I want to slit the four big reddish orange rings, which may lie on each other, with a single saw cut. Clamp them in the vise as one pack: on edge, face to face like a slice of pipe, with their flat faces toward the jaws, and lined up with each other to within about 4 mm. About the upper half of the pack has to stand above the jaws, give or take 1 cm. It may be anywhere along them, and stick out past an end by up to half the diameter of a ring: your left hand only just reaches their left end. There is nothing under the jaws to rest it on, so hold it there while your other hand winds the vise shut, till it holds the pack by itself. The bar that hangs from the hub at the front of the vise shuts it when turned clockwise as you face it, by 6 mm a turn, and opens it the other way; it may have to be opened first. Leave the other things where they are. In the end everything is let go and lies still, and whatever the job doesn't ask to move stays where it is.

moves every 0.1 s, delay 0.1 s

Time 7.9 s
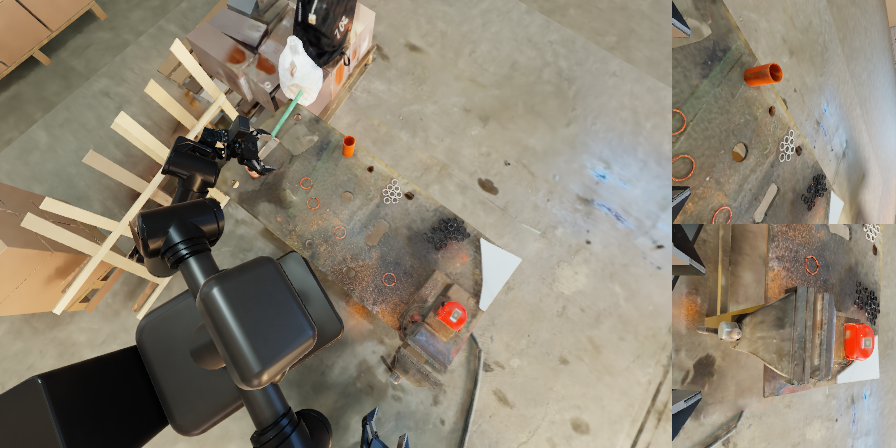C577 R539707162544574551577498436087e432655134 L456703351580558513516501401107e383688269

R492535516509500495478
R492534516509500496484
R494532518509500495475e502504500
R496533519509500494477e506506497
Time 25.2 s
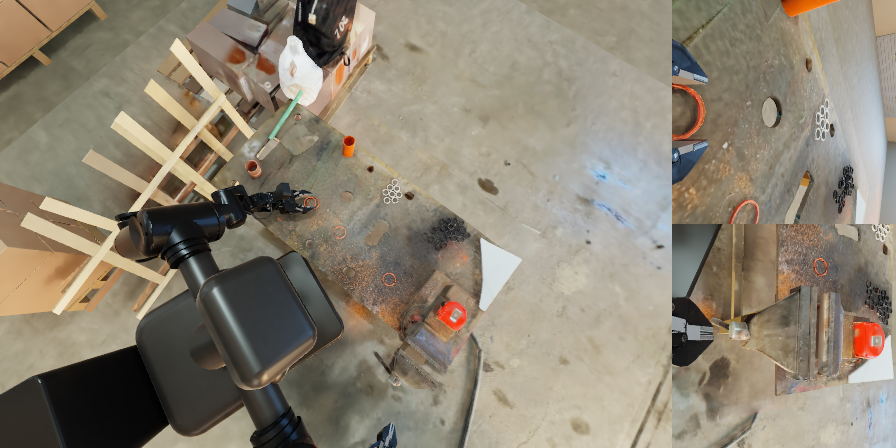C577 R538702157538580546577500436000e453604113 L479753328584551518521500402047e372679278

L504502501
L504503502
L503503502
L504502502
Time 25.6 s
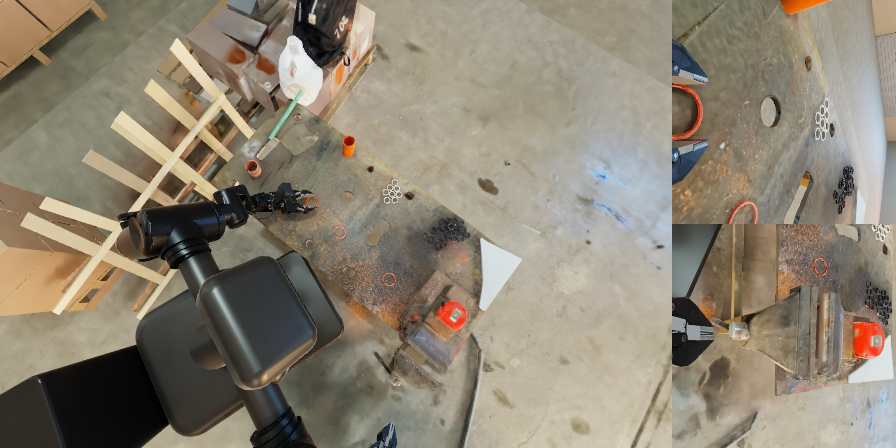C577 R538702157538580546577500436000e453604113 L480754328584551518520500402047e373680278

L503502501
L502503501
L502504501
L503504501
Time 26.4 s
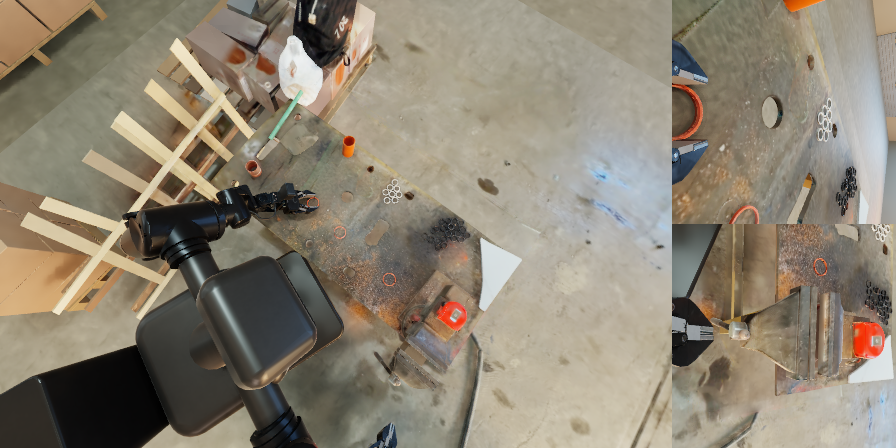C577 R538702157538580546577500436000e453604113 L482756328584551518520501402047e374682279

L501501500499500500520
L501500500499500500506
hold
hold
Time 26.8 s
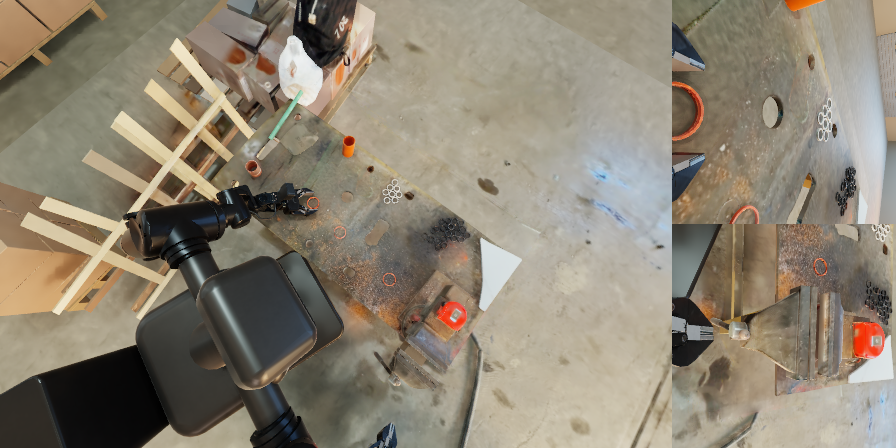C577 R538702157538580546577500436000e453604113 L482756328584551518520500402067e375682279

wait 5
L500502500
L501504500
L501506500
L501506499
L499503499500500500486
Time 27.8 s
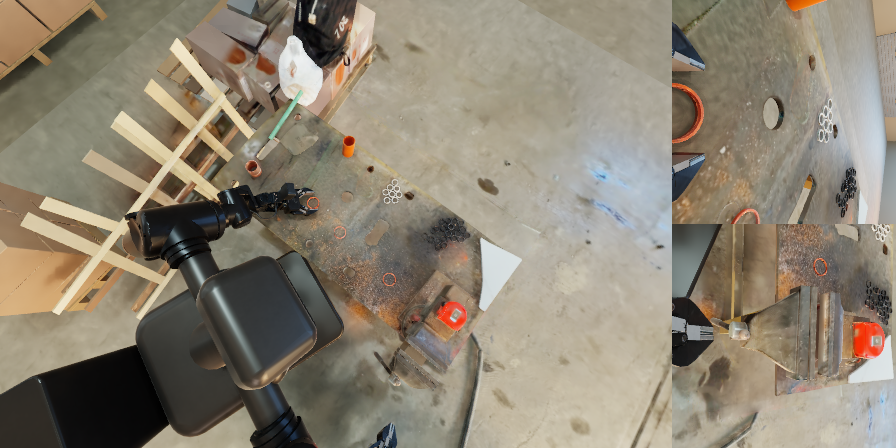C577 R538702157538580546577500436000e453604113 L482757329585550518520500402067e375682279

L497500498500500500486
L497500498500500500486
L497501498500500501493
L498501498500500501492
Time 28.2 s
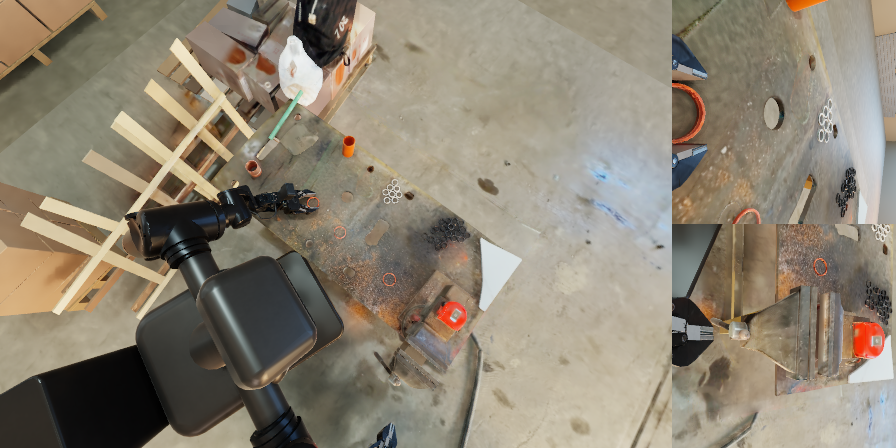C577 R538702157538580546577500436000e453604113 L482757329585550518520500402052e375682279

L497501499500500500494
L497501499500500500460
L498502499500500501460
L499501499500500501460
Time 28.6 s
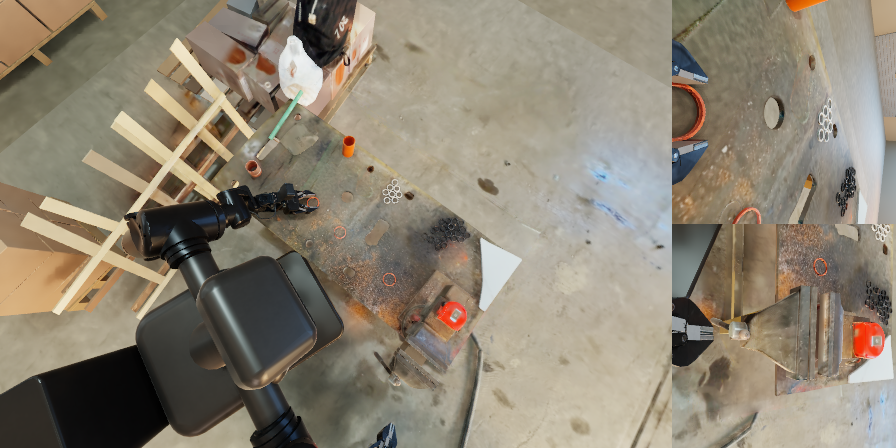C577 R538702157538580546577500436000e453604113 L481757329585550518520500402047e375682279

L499501499500500500460
L499501499500500500460
L499497499
L499492499
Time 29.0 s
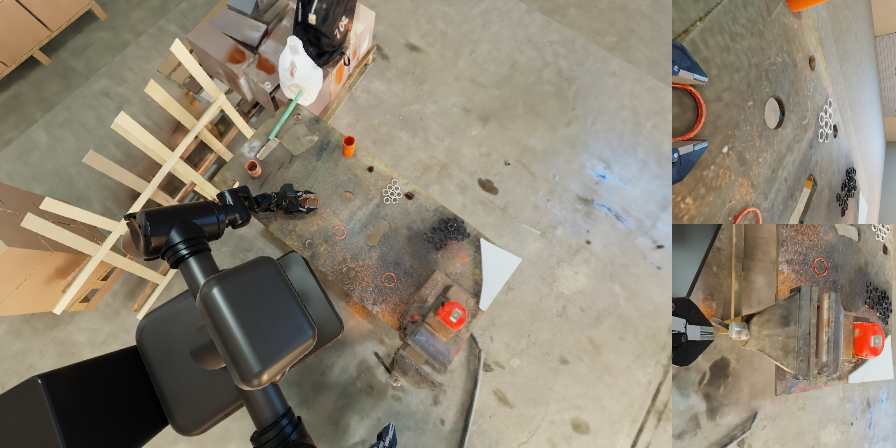C577 R538702157538580546577500436000e453604113 L481757328584551518520500402047e375682279

L500487501
L501485502
L501484502
L501485501
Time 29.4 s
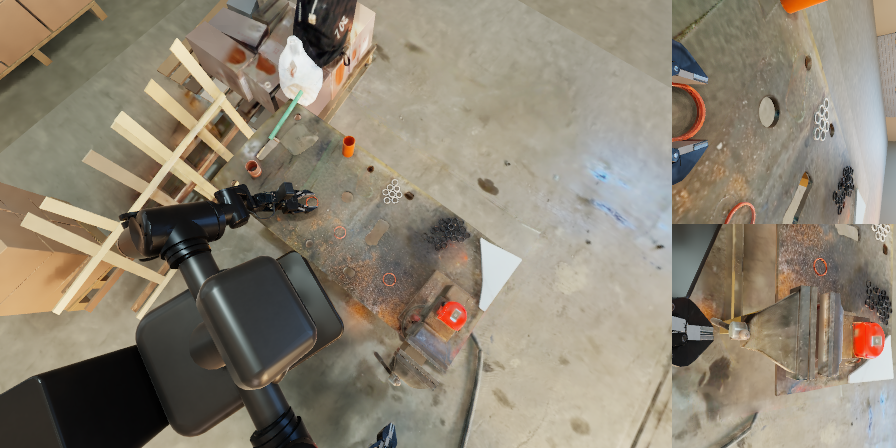C577 R538702157538580546577500436000e453604113 L481753328584551518520500402047e373680278

L501490502
L501495501
L501498501
L501498501
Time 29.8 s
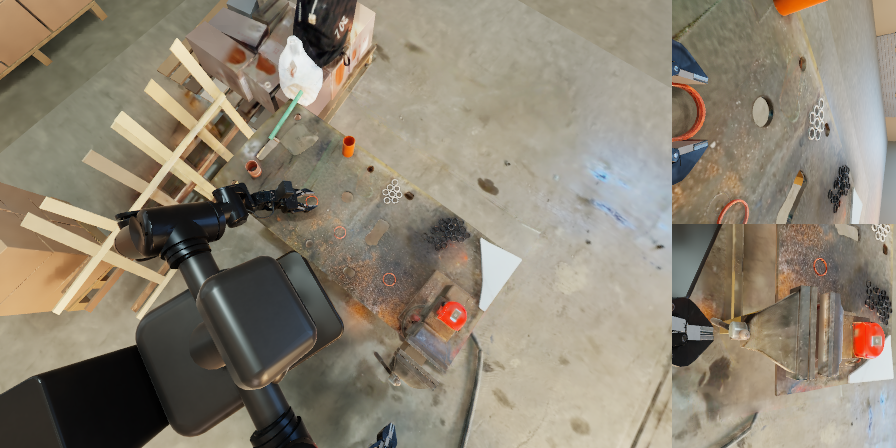C577 R538702157538580546577500436000e453604113 L481750328584551518520500402047e372680278

L501498501
L501498501
L501498501
L501499501
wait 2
L506502491e501501499
L519507468e505505495
L533510439499501500490e508508490
L540506421e511510487
L537499423e510509487
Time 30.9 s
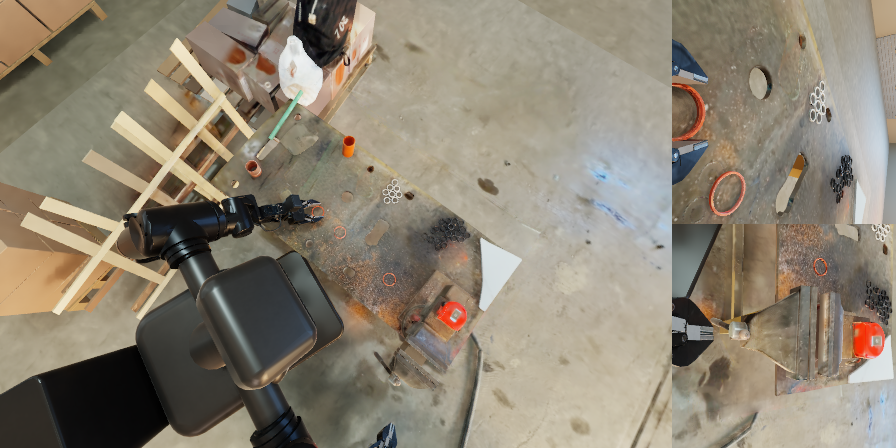C577 R538702157538580546577500436000e453604113 L489753314584551519522502402047e374681276

L526495445e507506491
L512497473e504503496
L504499493
hold
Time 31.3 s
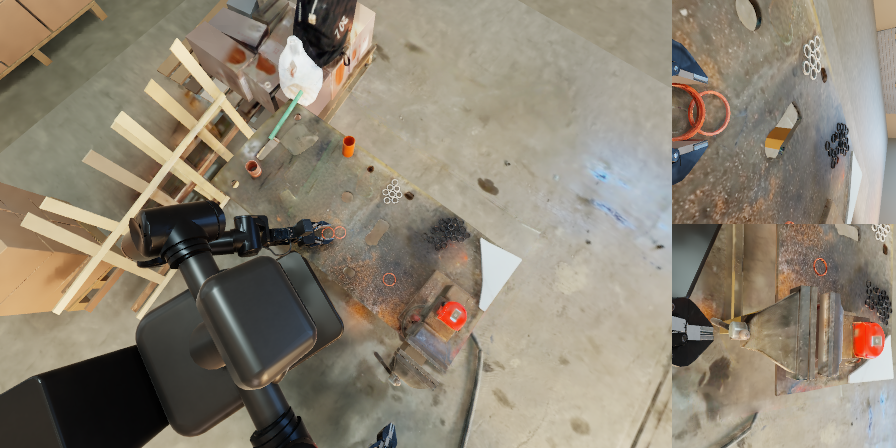C577 R538702157538580546577500436000e453604113 L497752297584551517520500402047e376683273

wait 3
L505501500
L510501501
L509501501
L508501501
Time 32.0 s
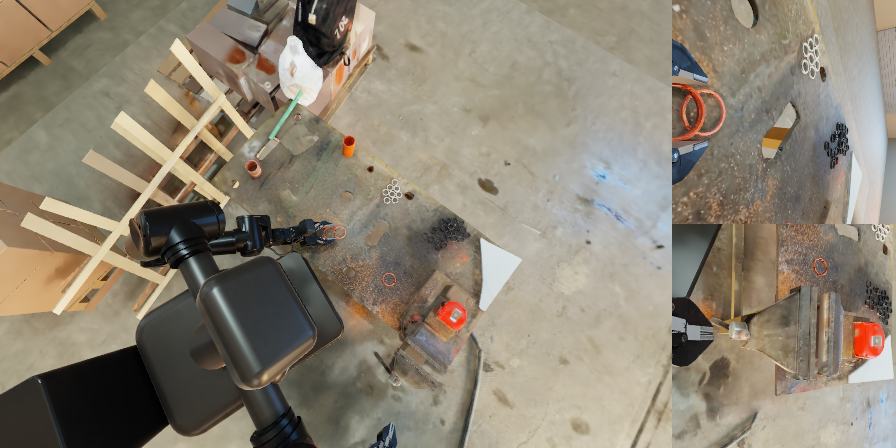C577 R538702157538580546577500436000e453604113 L499752297584551517520500402047e378684274

L508502501
L509501502e506505510
L509501501e505504511
L507502501
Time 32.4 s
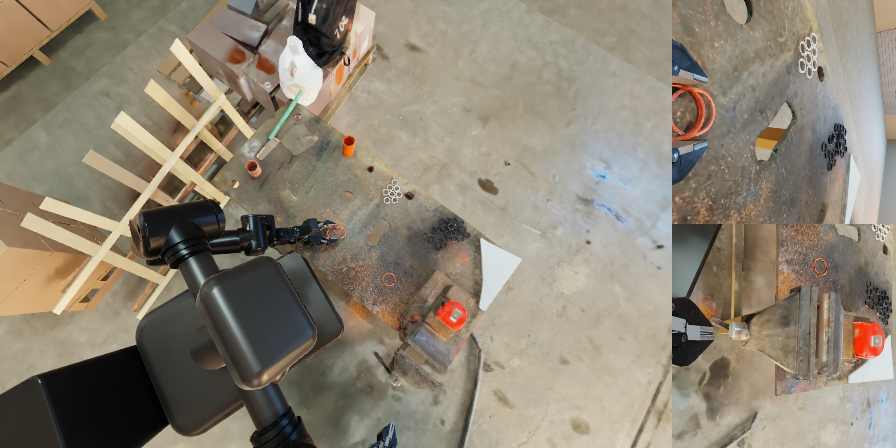C577 R538702157538580546577500436000e453604113 L502753297584551518521500402047e380686275

L506501501
L505501501
L504501500
L504502500
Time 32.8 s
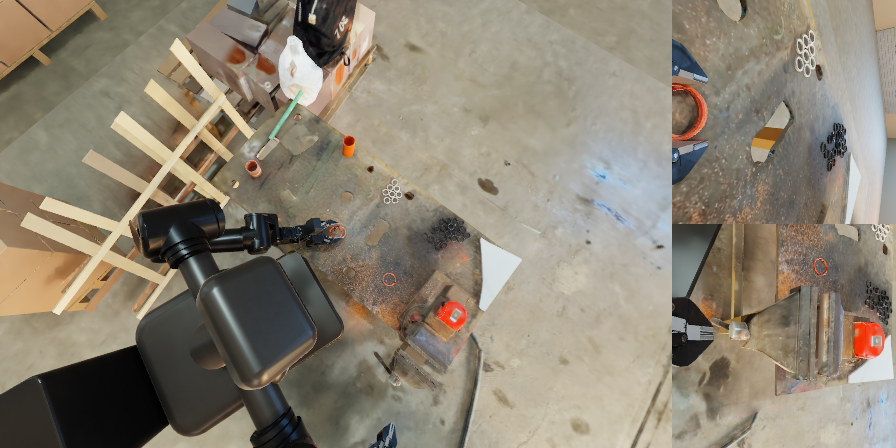C577 R538702157538580546577500436000e453604113 L505753298584551518520500402047e382687277

L504502501
L504502501e503502507
L504502500e503502508
L504502500
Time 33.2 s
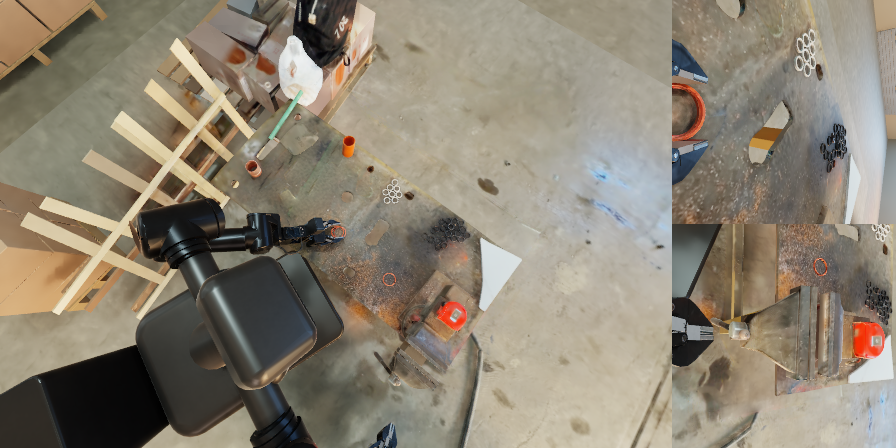C577 R538702157538580546577500436000e453604113 L506754298584551518521500402047e383688278

L504501500
L502501501
L502502501
L502504500
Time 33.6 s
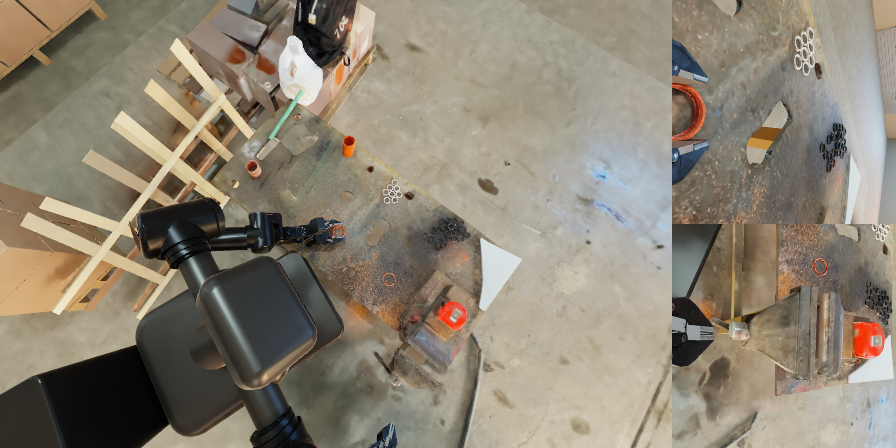C577 R538702157538580546577500436000e453604113 L507754298584551518520500402047e384689279

L502504500
L502503500
L502503500
L502502499
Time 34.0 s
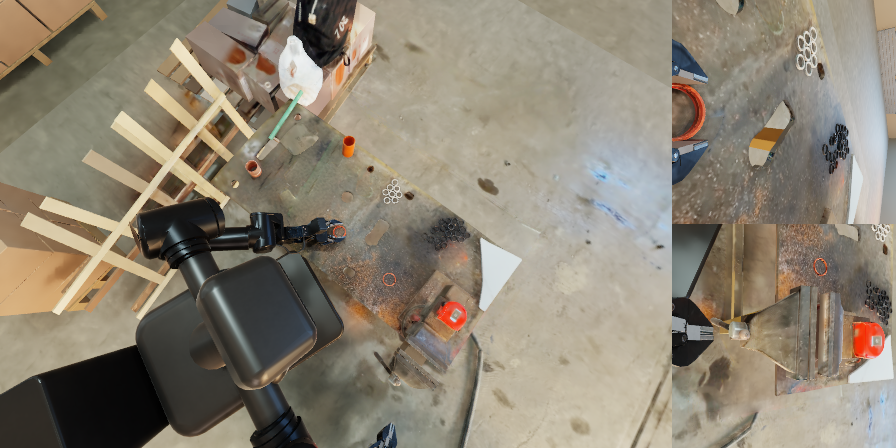C577 R538702157538580546577500436000e453604113 L508755299584551518520500402047e385689279

L501501499500500499522e501500505
L501501499500500499522e500500506
L500501500500500500520
L500500500500500500506
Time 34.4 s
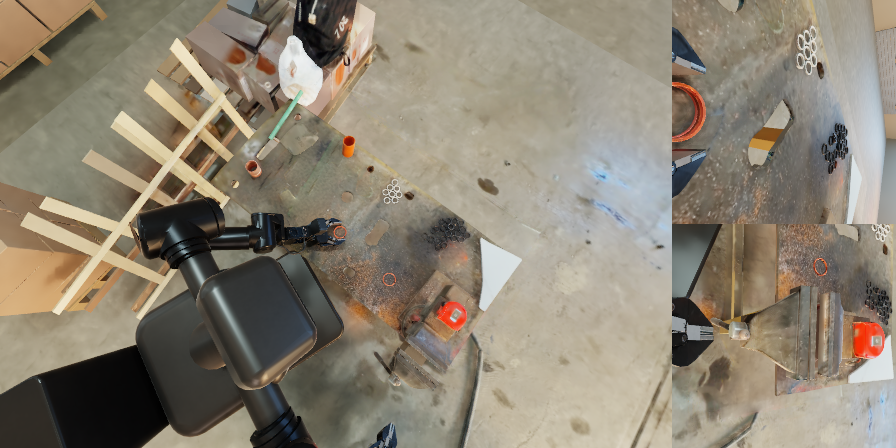C577 R538702157538580546577500436000e453604113 L509756298585550518521500402064e385690280

hold
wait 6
L500502500
L501504500
L501506500
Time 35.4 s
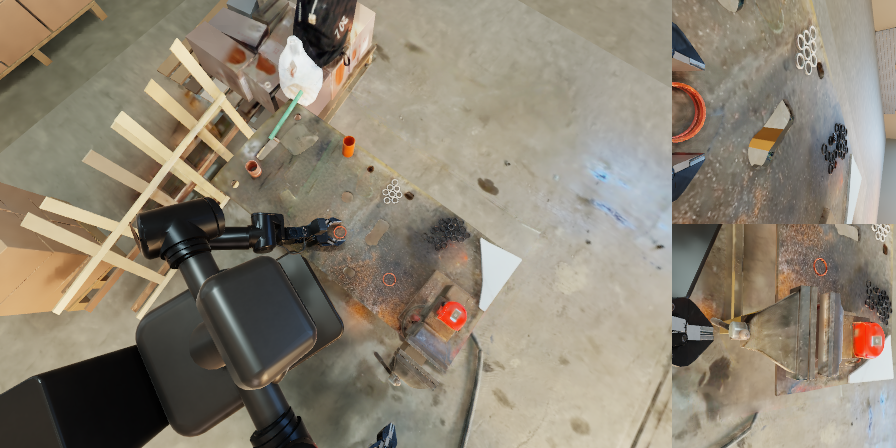C577 R538702157538580546577500436000e453604113 L508756299585550518521500402068e385690280

L502505500
L500502499500500500487
L499500499500500500487
L498500499500500501486
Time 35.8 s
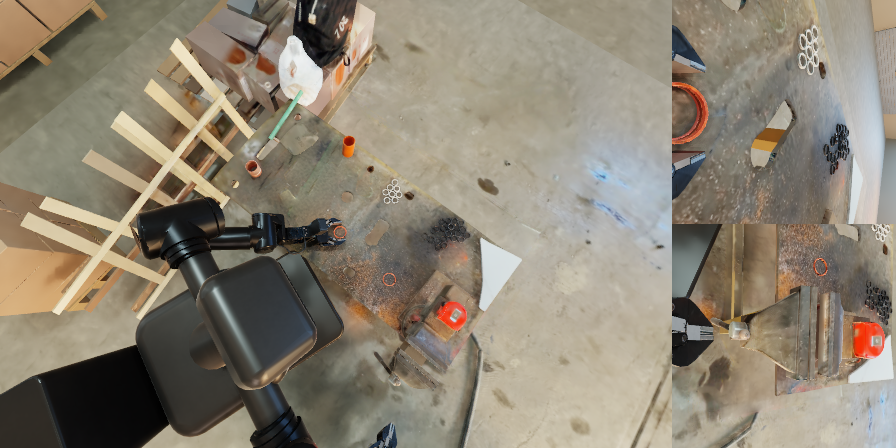C577 R538702157538580546577500436000e453604113 L509757299585550518521500402061e386690280

L497501499500500501492
L497501500500500501491
L497501500500500500494
L498501500500500500460
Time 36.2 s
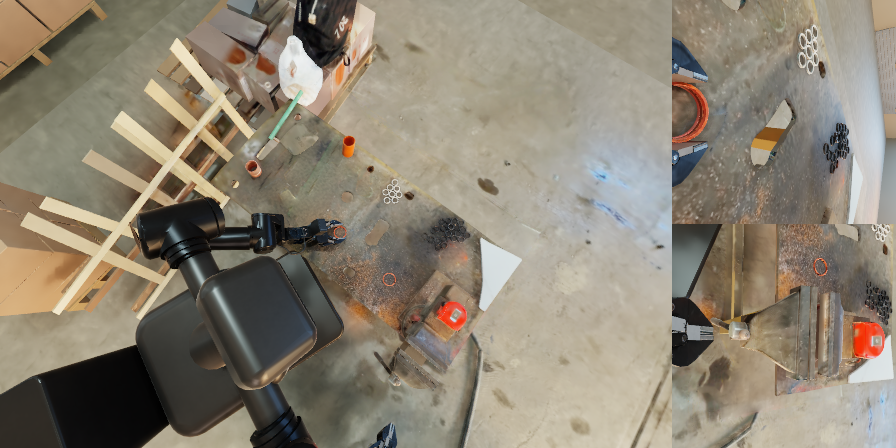C577 R538702157538580546577500436000e453604113 L508757298585550518520500402048e386690280

L498502500500500501460
L499502500500500501460
L499502501500500501460
L499501501500500500460
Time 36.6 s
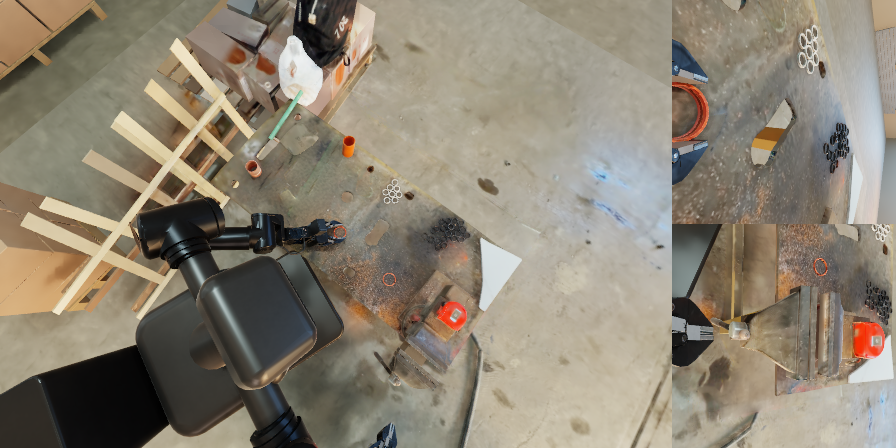C577 R538702157538580546577500436000e453604113 L508757298585550518520500402047e385690280

L499497500
L499492500
L500487500500508500490
L501485499500516500490
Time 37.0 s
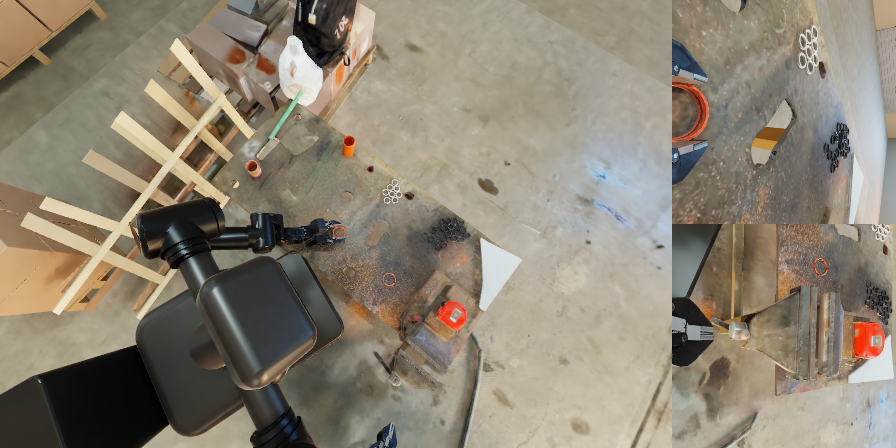C577 R538702157538580546577500436000e453604113 L508756298585551515518500402047e384689282

L501485503501518500490
L503483502501519499490
L503488502501511499490
L503494504501503499490
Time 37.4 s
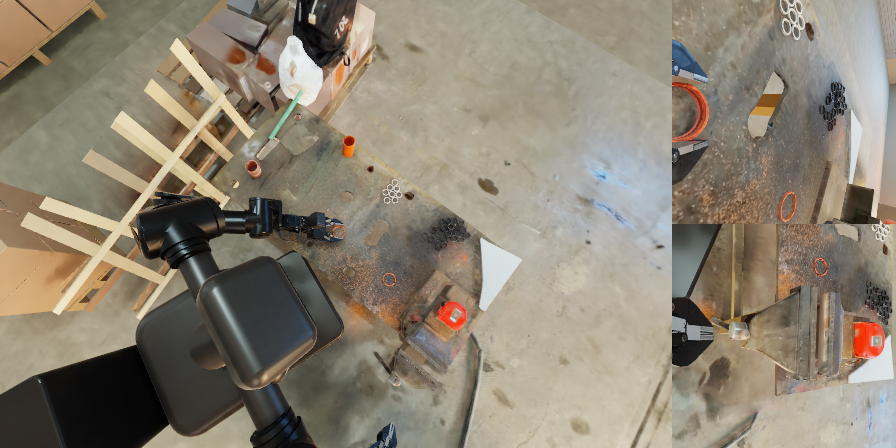C577 R538702157538580546577500436000e453604113 L507751297586551495494500400047e383686293

L502497499
L502498499
L502498500
L502498500
L502498499
L501498499
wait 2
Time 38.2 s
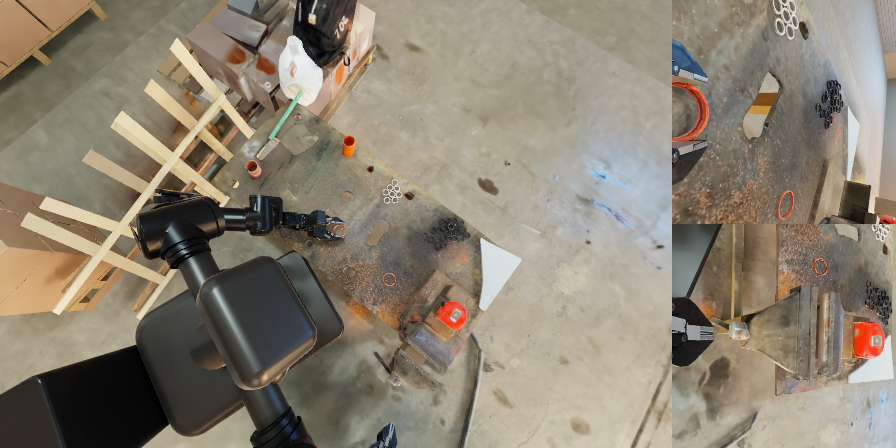C577 R538702157538580546577500436000e453604113 L508750298586551494493500400047e383686294

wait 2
L503500497e502501500
L512499490498500498490e508505502
L524497479496501497490e517510505
L535496469495503496490e526513508
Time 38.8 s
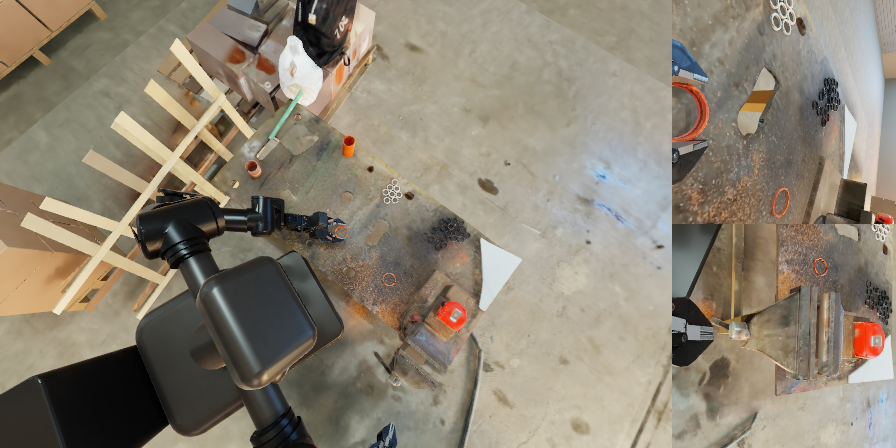C577 R538702157538580546577500436000e453604113 L512749294587549492492498400047e387687296

L542494460494504496490e535515511
L545493454494505496490e541515514
L545492450496507496490e546513516
L542493449498508497490e549510518
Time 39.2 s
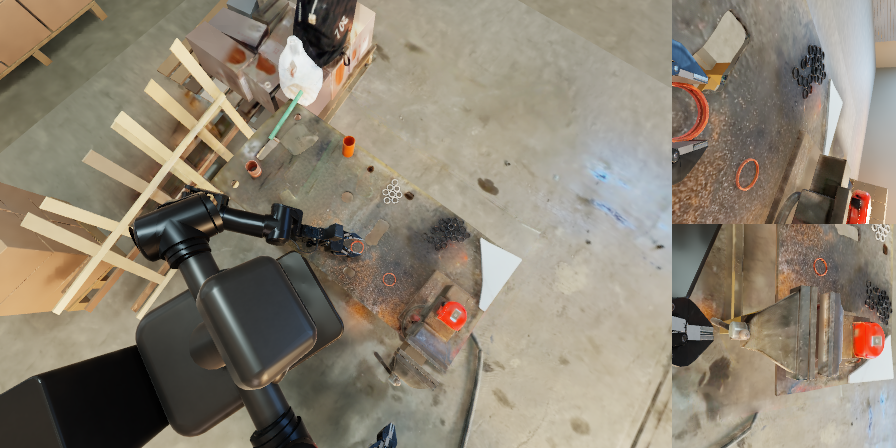C577 R538702157538580546577500436000e453604113 L526748279588544484487490401047e398692300

L537496452499508499490e551506519
L531499457502509500490e551501520
L525503465505509501490e548497519
L519506474506508502490e544494518
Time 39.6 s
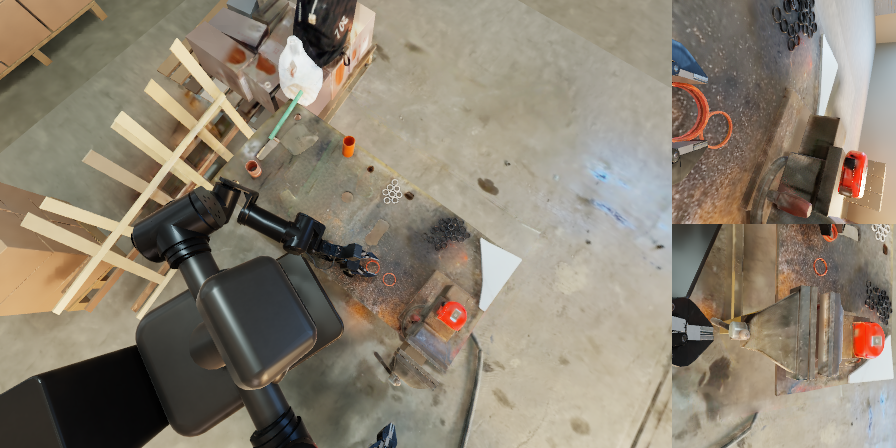C577 R538702157538580546577500436000e453604113 L539748261586544475477490403047e417693307

L513509482507506502490e539492516
L509509491508505502490e532491514
L506507495507504501490e524492510
L505504499504503501490e515495506
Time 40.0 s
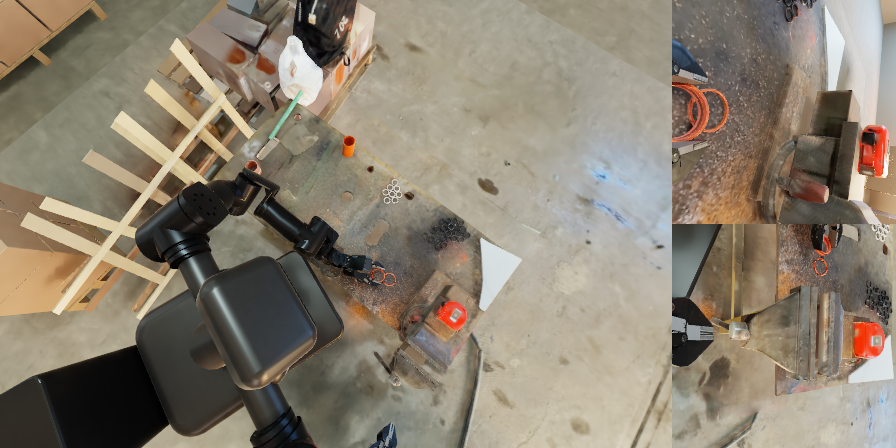C577 R538702157538580546577500436000e453604113 L543751255583550474470499405047e431691313

L502502499e507498502
hold
hold
hold
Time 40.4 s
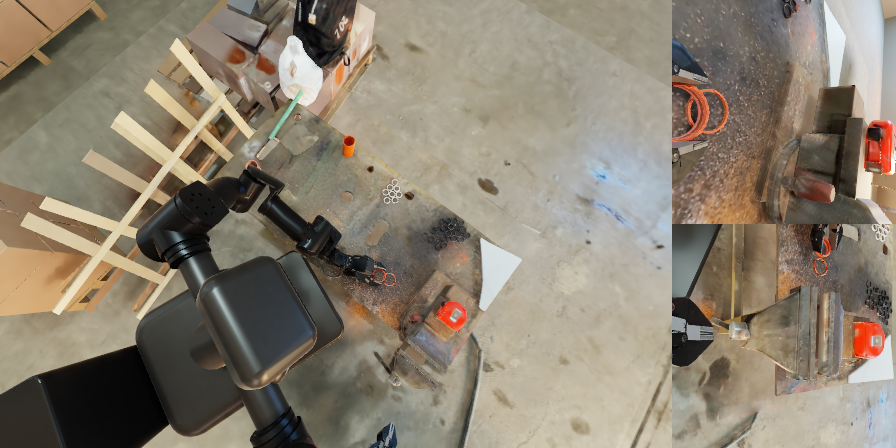C577 R538702157538580546577500436000e453604113 L544752255582550473469500405047e434690314

hold
L506502498
L510502496
L508500497
L507500498
L508501498
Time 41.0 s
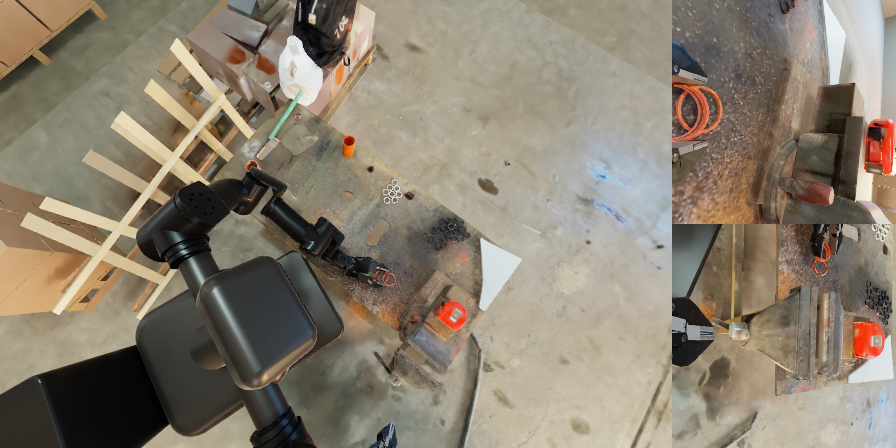C577 R538702157538580546577500436000e453604113 L547753254582551473468500405047e436690313

L509500498
L509500499
L508501499
L508501498
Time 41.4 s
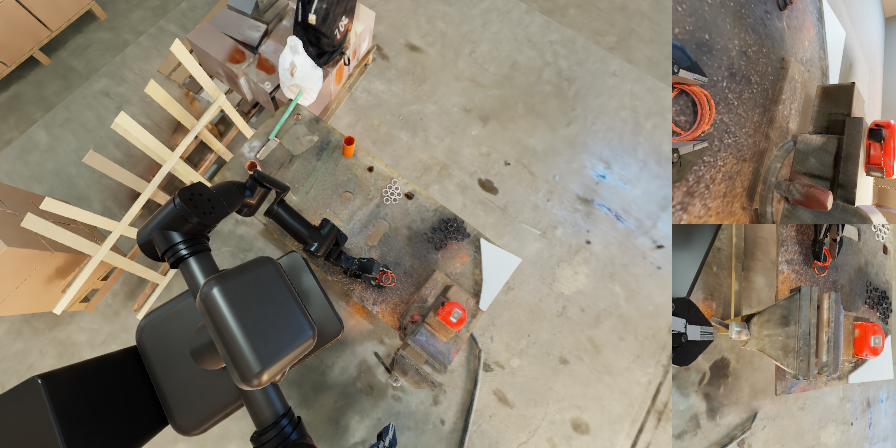C577 R538702157538580546577500436000e453604113 L550753253582551473468500405047e438691311

L507500498
L506500499
L505500500
L505501500
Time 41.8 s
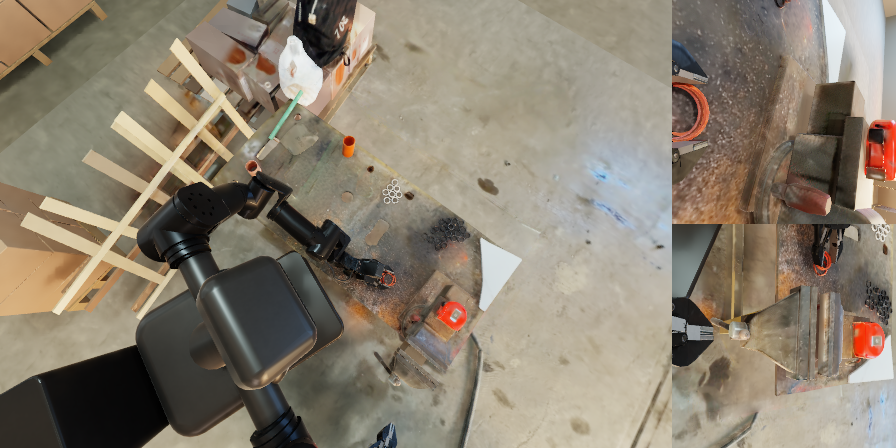C577 R538702157538580546577500436000e453604113 L552754252582551473468499405047e440691310

L506500499
L505500499
L504499500
L503501500
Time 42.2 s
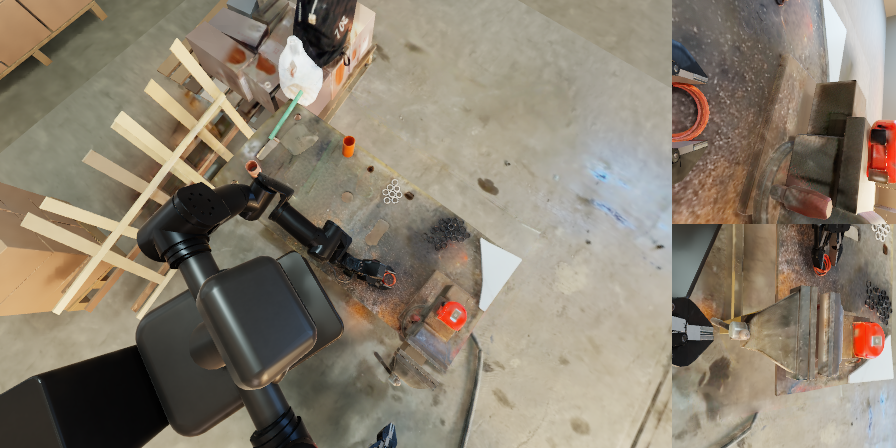C577 R538702157538580546577500436000e453604113 L553754252581551473468499405047e441691309

L504501500
L503502499
L503502500
L503502500
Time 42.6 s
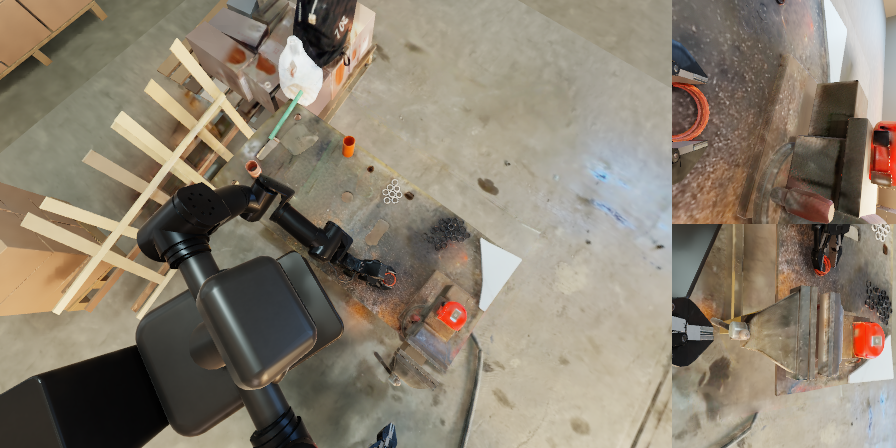C577 R538702157538580546577500436000e453604113 L554755252582551473469499405047e442691308

L502501500
L501501500501500499522
L501501500501500500522
L500501500500499500520
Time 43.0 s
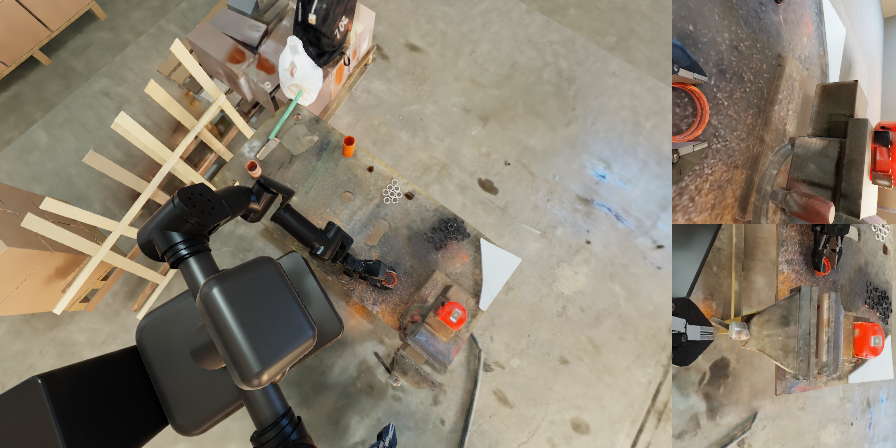C577 R538702157538580546577500436000e453604113 L554756252582551473468500405055e443692307

L500499499500499500506
hold
hold
hold
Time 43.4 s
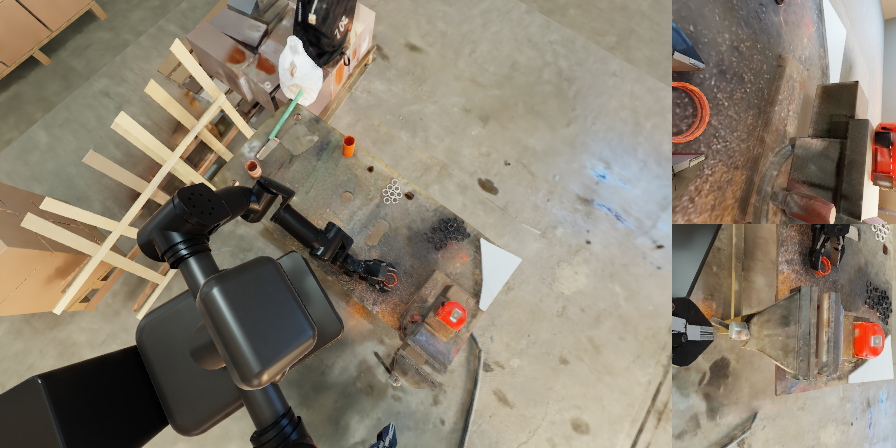C577 R538702157538580546577500436000e453604113 L555756252582551474469500405068e442692307

L500499500498500494500
L499498500496500488500
L495503502495500488500
L494505500495500488500
L497504500498500493500
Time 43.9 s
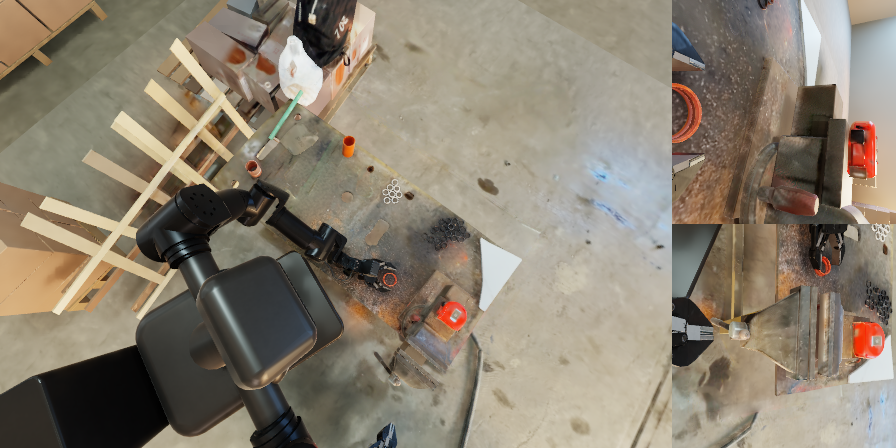C577 R538702157538580546577500436000e453604113 L555754252589535471469500405068e440694305

L497505500
hold
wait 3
L501502500
L501504500
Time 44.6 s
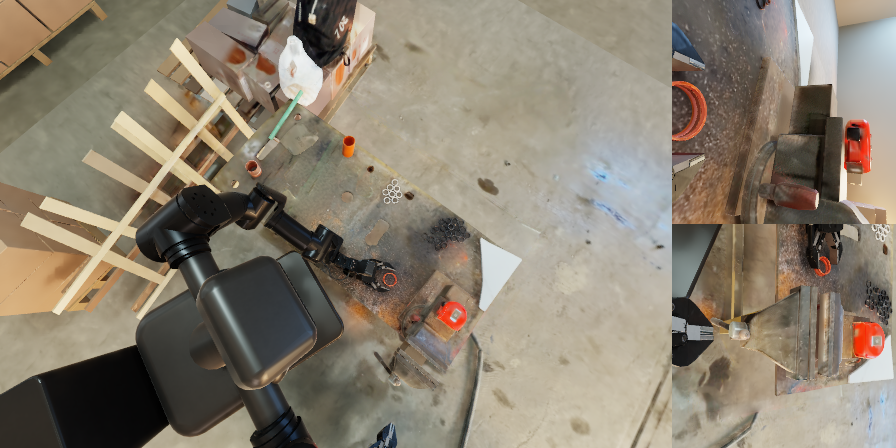C577 R538702157538580546577500436000e453604113 L554755252590531470469500405068e439695302

L502506500
L502506500
L500503500500500500486
L498501501500500500486
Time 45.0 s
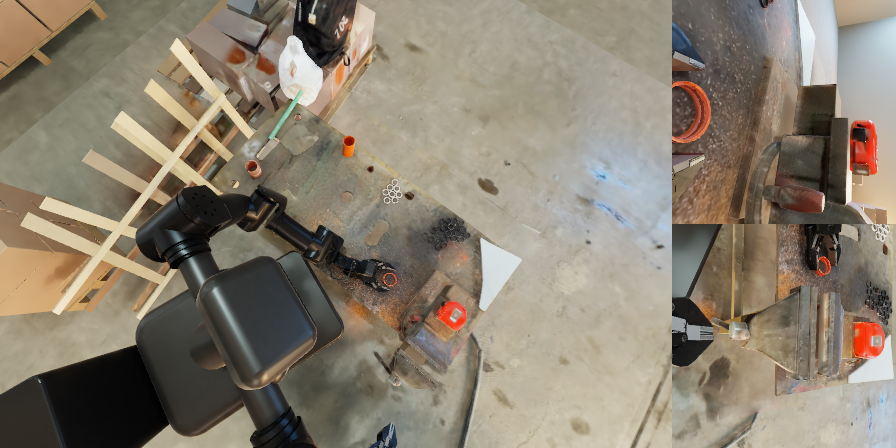C577 R538702157538580546577500436000e453604113 L555757252590531470469500405066e440695301

L497501501500500500486
L497501502500500501493
L497501501500500501492
L498501502500499500494
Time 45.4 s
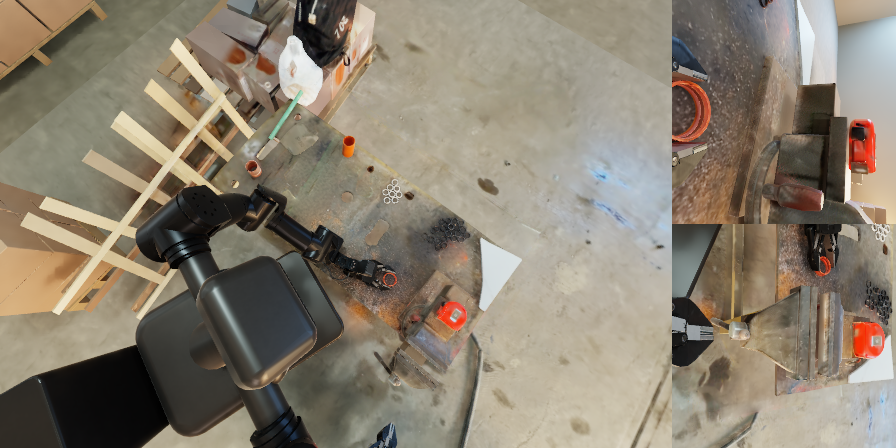C577 R538702157538580546577500436000e453604113 L554756252590531470468500405050e440695301

L498501501500499500460
L498502501500500500460
L499502501500500500460
L499501501500500500460
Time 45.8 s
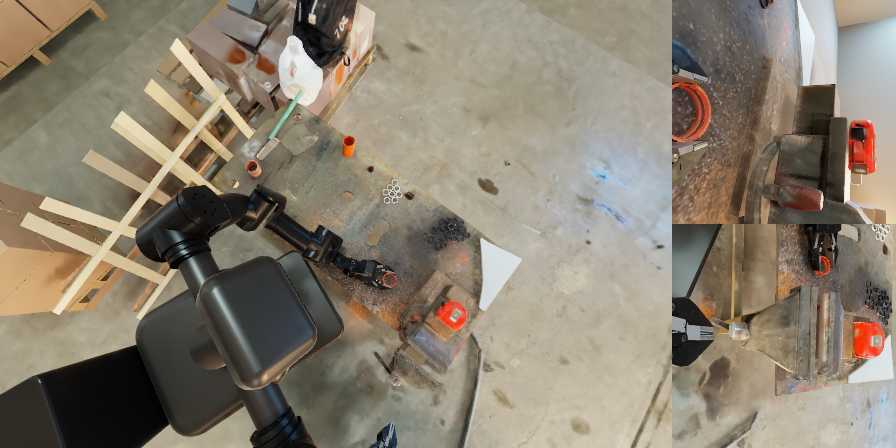C577 R538702157538580546577500436000e453604113 L554756252590531470469500405047e439695302

L499501501500500501460
L499497501
L500492501
L501488500
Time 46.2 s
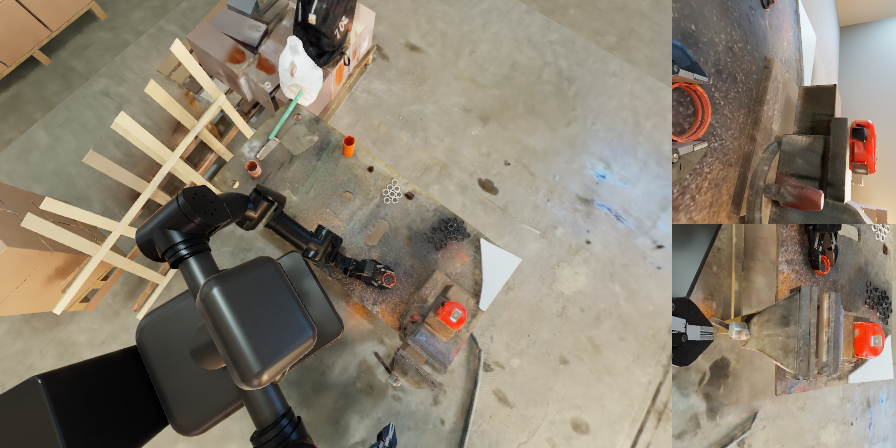C577 R538702157538580546577500436000e453604113 L553756252590532470469500405047e439695302

L502484499
L501484498495498505490
L501485497491496512490
L503482496489496514490
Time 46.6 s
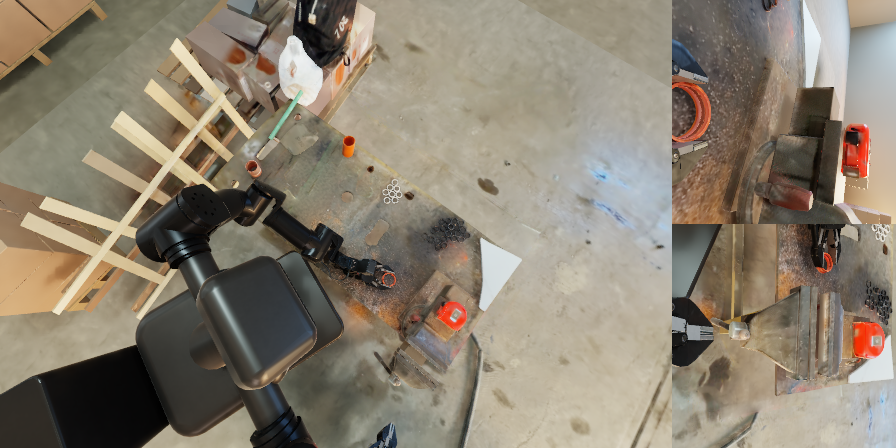C577 R538702157538580546577500436000e453604113 L553753252588537471471493404047e437694306

L504480496489496513490
L504481497489495513490
L503482496489496514490
L504482496489496514490
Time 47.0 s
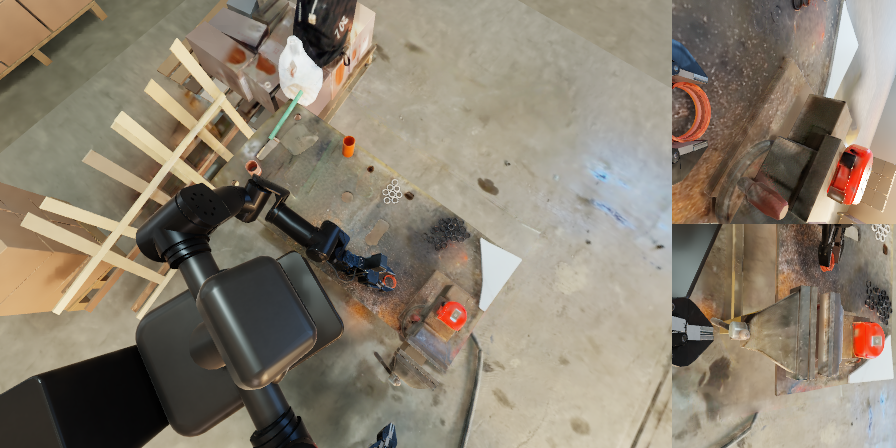C577 R538702157538580546577500436000e453604113 L552748249579554469483470406047e439692308

L505480496489495513490
L505480495489495513490
L505481495489496513490e515496501
L505481496489496513490e516495501
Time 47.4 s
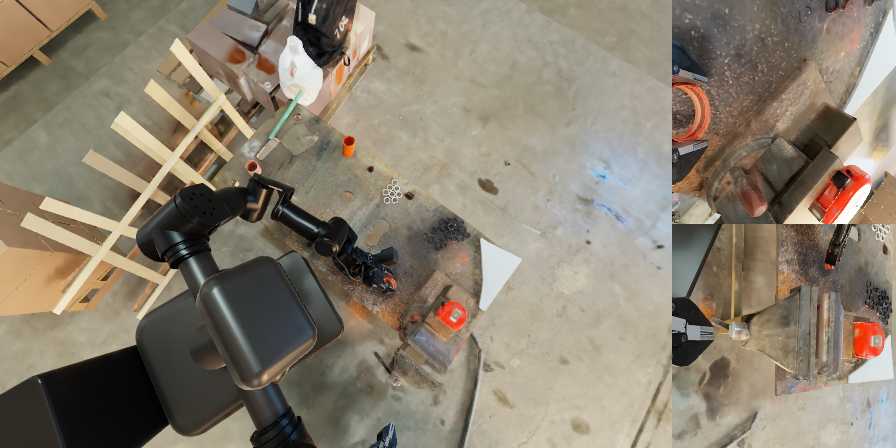C577 R538702157538580546577500436000e453604113 L551743248569563465496455411047e442691308

L505483497489495514490
L505483497489495514490
L504483496489495514490
L504483497489495514490
